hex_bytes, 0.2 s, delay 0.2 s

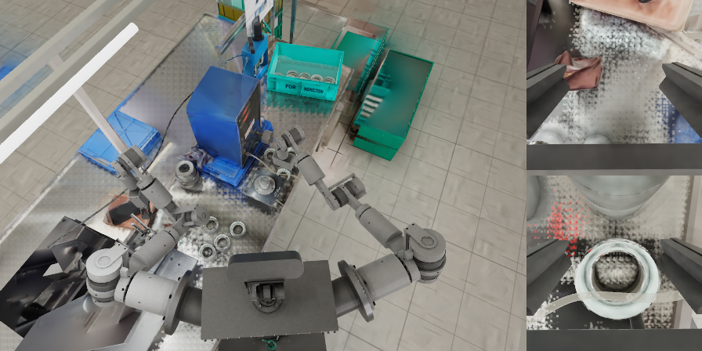R 75 1362 736, 8 98 18, 90 0 -43, 72. L -509 1252 499, 1 100 -2, -5 2 100, 74. Camera 1390, -2 89 46, 100 2 0

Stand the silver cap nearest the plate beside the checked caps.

7637FE81E7DA7FE82D028800800800800800800000
